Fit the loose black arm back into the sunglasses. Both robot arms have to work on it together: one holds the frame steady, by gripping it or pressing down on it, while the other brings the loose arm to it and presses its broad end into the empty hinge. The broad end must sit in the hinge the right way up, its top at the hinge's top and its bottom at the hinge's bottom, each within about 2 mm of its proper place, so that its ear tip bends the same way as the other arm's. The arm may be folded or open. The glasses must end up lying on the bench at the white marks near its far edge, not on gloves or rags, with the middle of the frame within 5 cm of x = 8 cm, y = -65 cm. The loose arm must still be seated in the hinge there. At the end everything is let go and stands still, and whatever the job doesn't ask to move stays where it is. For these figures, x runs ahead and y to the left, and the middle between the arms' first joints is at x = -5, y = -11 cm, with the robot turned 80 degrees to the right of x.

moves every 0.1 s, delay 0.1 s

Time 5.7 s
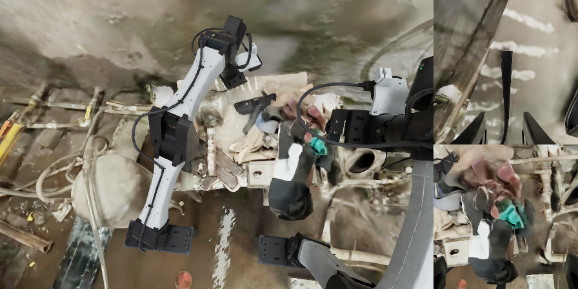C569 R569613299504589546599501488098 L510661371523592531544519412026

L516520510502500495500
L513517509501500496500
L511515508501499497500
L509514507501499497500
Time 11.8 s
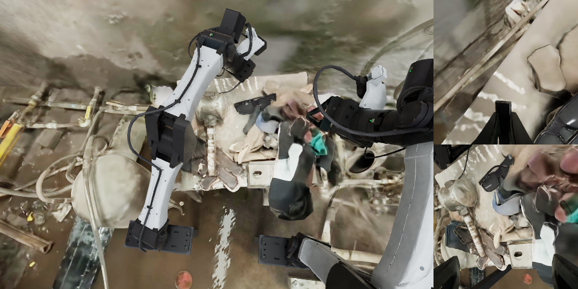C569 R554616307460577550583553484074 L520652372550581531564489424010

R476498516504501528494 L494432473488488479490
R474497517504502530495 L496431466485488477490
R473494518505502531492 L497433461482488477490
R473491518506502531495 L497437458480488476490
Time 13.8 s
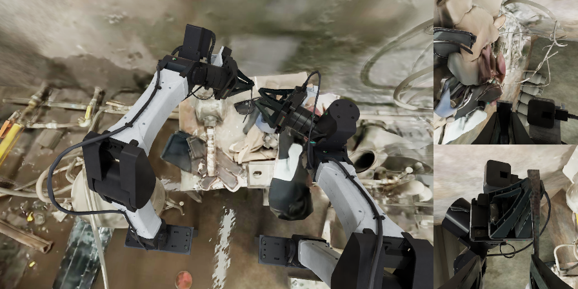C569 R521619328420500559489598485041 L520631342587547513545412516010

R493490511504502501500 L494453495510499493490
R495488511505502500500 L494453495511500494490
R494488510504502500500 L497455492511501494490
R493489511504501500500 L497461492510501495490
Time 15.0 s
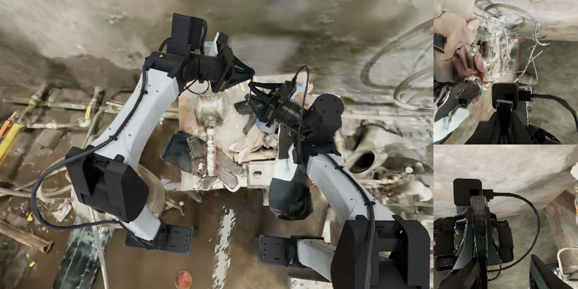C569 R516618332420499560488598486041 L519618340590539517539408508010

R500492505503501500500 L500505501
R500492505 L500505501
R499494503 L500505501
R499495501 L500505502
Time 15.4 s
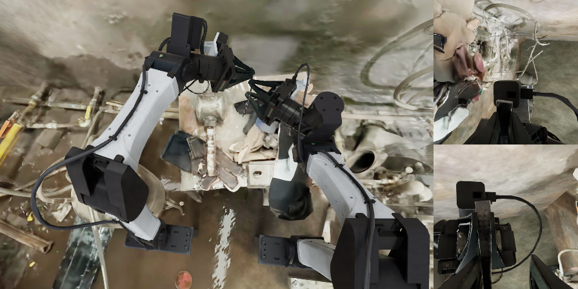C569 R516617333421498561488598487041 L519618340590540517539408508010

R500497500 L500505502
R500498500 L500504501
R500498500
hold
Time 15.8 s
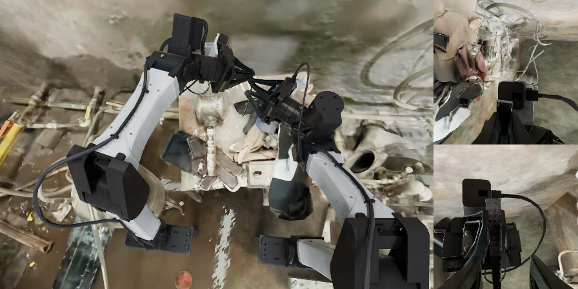C569 R516617333421497561488598488041 L519619341590540517539408509010

hold
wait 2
R499497496500500500491
R499494493500500500491
R499495493500500500482
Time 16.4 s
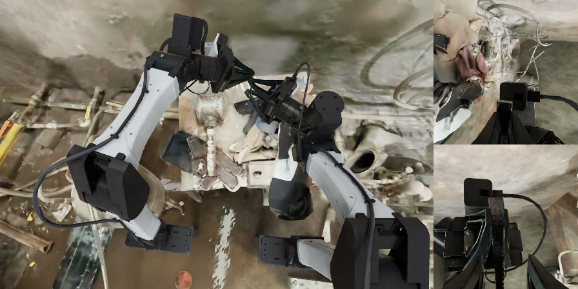C569 R516616333421497561488599488029 L519619341590541517540409509010

R499495493500500500482
R499497495499500500483
R499498495499500500487
R500499495499500500490
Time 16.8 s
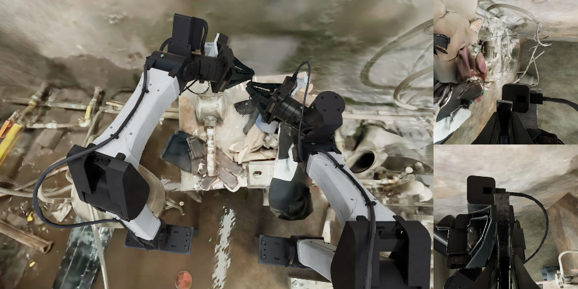C569 R516616333420497561488599489007 L519619341590541517540409509010

R500498495499500500493
R500498496499500500494
R500499496499500500495
R499499497
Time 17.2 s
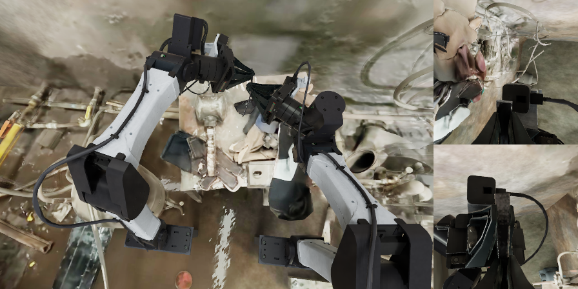C569 R516615332421498561488599489007 L519619340590540516539408510010

R499500497
R499500498
R499500498 L499500502502499501520
L499500502502499500520
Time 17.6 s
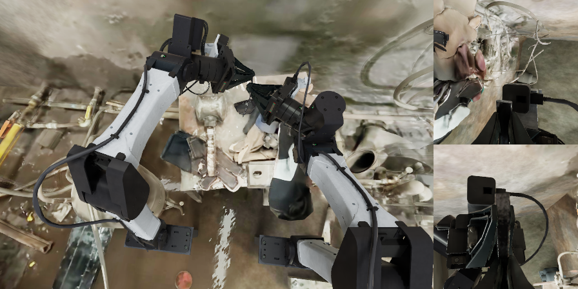C569 R516615332421498561488599488007 L519619340590540516539409510013

L500499501501500500516
R500503500 L500496499
R500504501 L501495498
R500504501 L501495498
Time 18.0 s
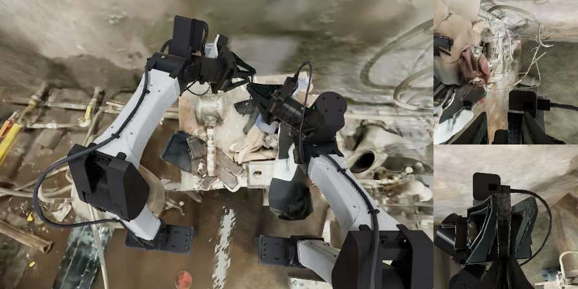C569 R516614331421497561487599488006 L519620341589541518540409508029

R507504495 L491491496
R515504490 L481487495500501499500
R521504490496500500494 L479490494504505502500
R525500493494501500494 L483492493508508504500
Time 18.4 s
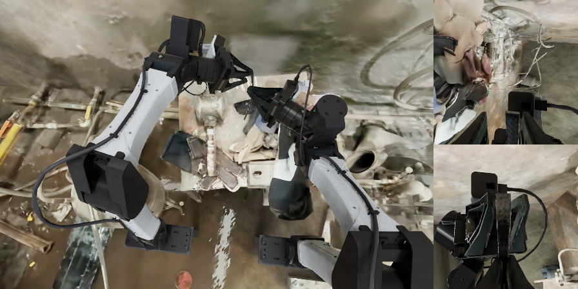C569 R520615329421498561488598487006 L514620342588543519542410507029

R523501501487501499494 L494498492512514506506
R522506507480501499494 L500510492513517509506
R522506513477502499494 L503521496514518511507
R523508515475502499494 L504532498513519513500
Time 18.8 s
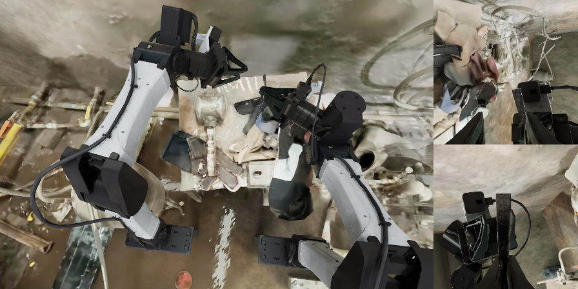C569 R527614331423507563488596475006 L512619342587547515549414485037

R523515516472502499494 L503536498513518514505
R523521516469502500494 L503534499514518515500
R523524514468502500494 L504532497515519515505
R523523512468502500494 L505530498516519515500
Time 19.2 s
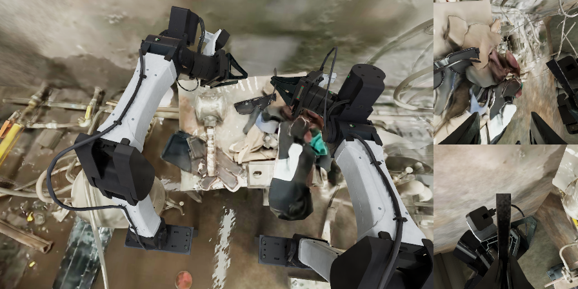C569 R533615337425520562488589456006 L512626343583555510555423467042

R523522510468502500494 L505532498515519515505
R523521509468502500494 L504533498515518516500
R523522507468502500494 L504534499515518516505
R523523506468503500494 L503534499515518516500
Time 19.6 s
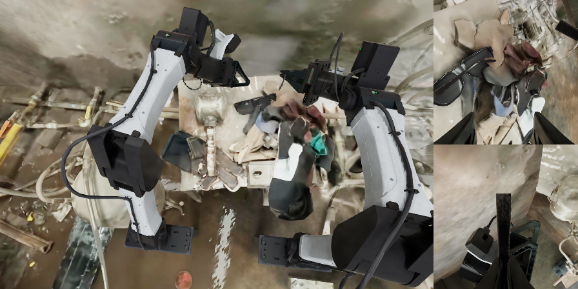C569 R541616345426537556487574434006 L513634344575566508557442442049

R523523504467503499494 L503533500515518516506
R523523503467503500494 L503533501515518516500
R523522502467503500494 L503533501515518516505
R523523499466503500494 L503533501516518516500
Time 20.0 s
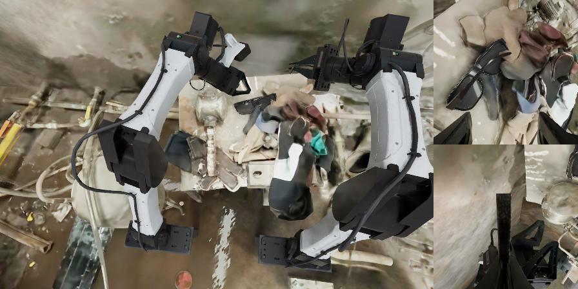C569 R548618352429551549487558420006 L514641346567574508552461424055

R516522493472502501494 L502532502516518515505
R508520486478501501494 L503533502516518515500
R501517480483501502494 L503537503515518516506
R501511485489500501494 L503540503515517516500
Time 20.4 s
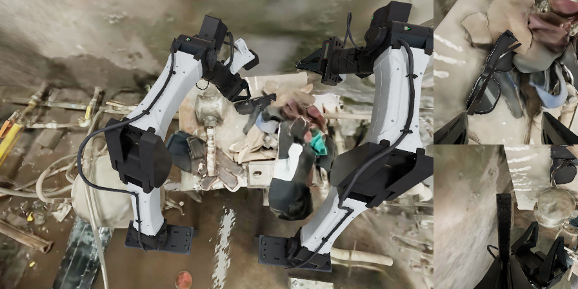C569 R550622352429558541486545412006 L515644347559580512543481412061

R502508491492500501494 L502534502510513512500
R502507492494500501494 L501532502509511512500
R502506495495501501494 L501528503509511511500
R502507497495501501494 L503528502508510510500
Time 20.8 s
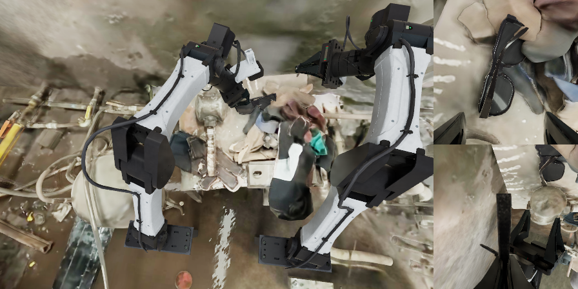C569 R550622350429559539486542411006 L515650348552584516533497406063

R501506498496500501494 L503525499505508508500
R500505499 L503524499504507507506
L502523500504507507506
R500498500 L502523499504507508500
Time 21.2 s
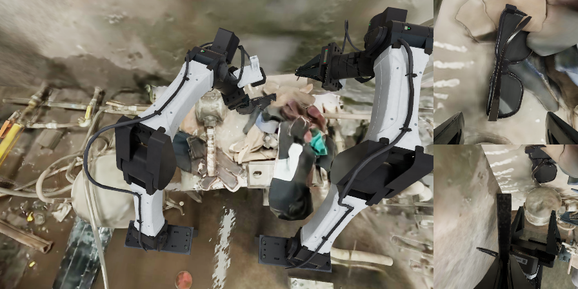C569 R551624349429560536485538409006 L515653349548586519526507404069

R500496501 L503523499505508508500
R500496501 L503523498504507507500
R500497501 L502520497501505505500
L502516497500503504500
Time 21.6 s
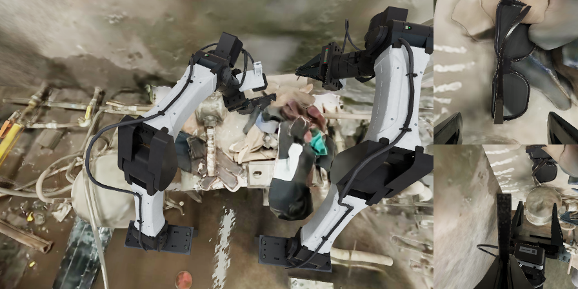C569 R551623349429560537485539409006 L515656350544587521519514403069

L502513497499501503500
L502513496498501502500
L502513495497501502500
L502513495496501502500
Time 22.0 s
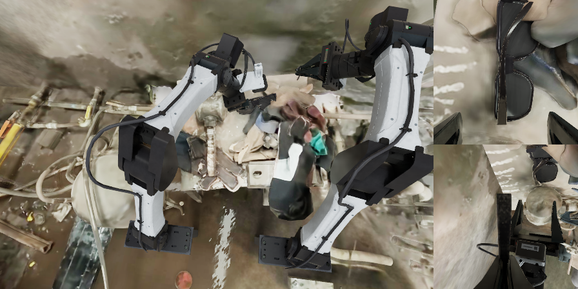C569 R551623349429560537485539409006 L516656350544587523518516403069

L502512495497500502500
L501511496497500502500
L500508497497500501500
L499504499
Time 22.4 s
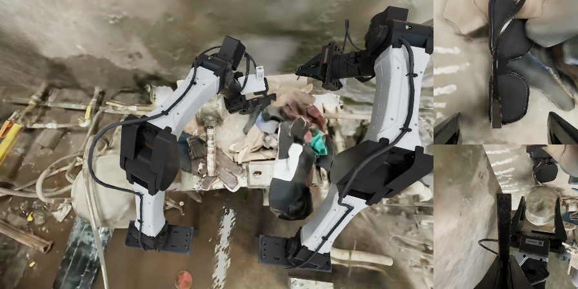C569 R551623349429560537485539409006 L516659349543588520517514403069

L498502499
L498499499
L499498499
L499498499
L499498499
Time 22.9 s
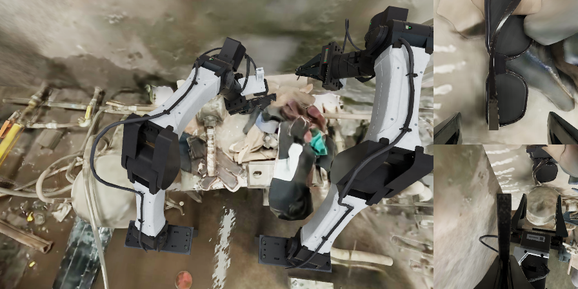C569 R551623349429560537485539409006 L516660349542588520517514402069

L500498500
L501498500
L501498500
L501498500
L501498500
L503509502503502498500
L504518503505504497500
L504520504505504497500
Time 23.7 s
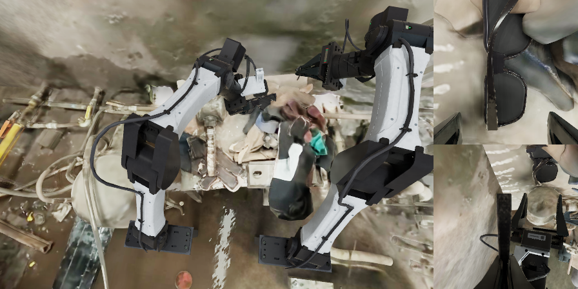C569 R551623349429560537485539409006 L516663348542589519516513402069

L506514507507504497500
L509507512508504496500
L508506510507503496500
L507508508505503497500
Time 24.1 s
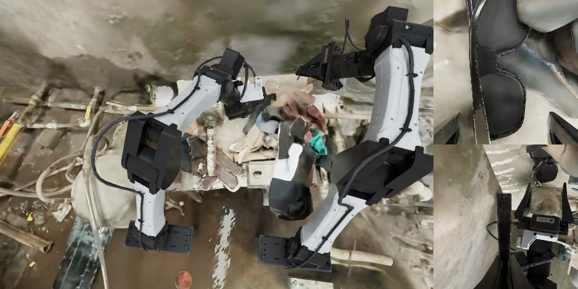C569 R551623349429560537485539409006 L517667349544587521514516402069

L506511506503502498500
L506512506502502498500
L505514506
L504516504
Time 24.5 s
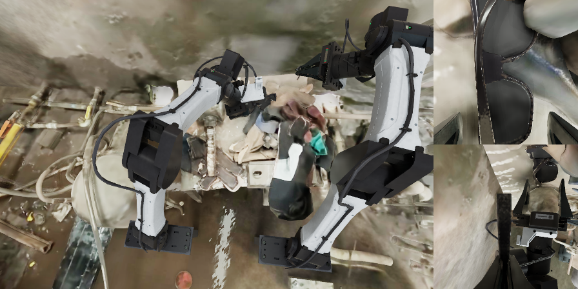C569 R551623349429560537485539409006 L518669350546586522514518403069

L504515504
L504513503
L503510503
L503508502
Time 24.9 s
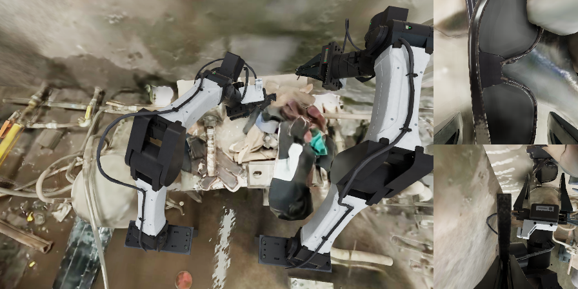C569 R551623349429560537485539409006 L518672351546586522514517402069

L502507502
L502507501
L502507501
L502507501
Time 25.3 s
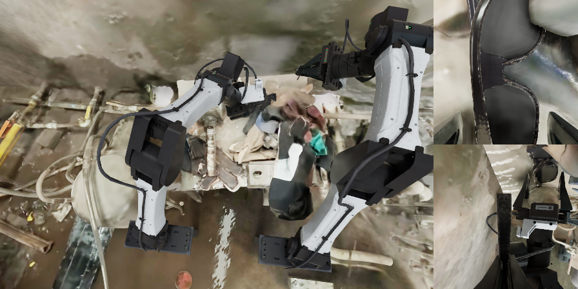C569 R551623349429560537485539409006 L519672351546586522514518403069

L501506501
L501504501
hold
hold
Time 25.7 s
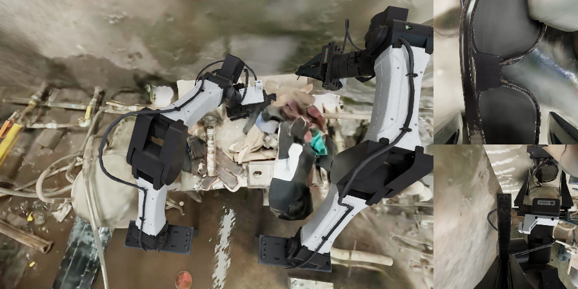C569 R551623349429560537485539409006 L519673351546586522513518402069

hold
hold
hold
L500500500500500501460
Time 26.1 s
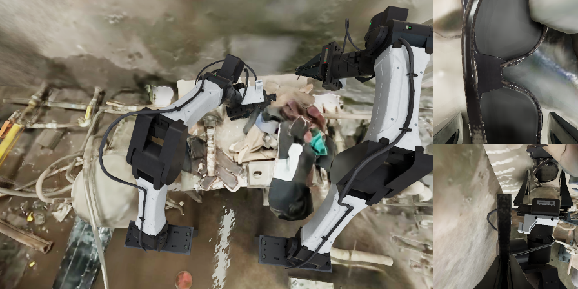C569 R551623349429560537485539409006 L519673352547586522513518402069

L500500500500500501460
L499500500500500501460
L499499500500499500460
L499499500500499500460
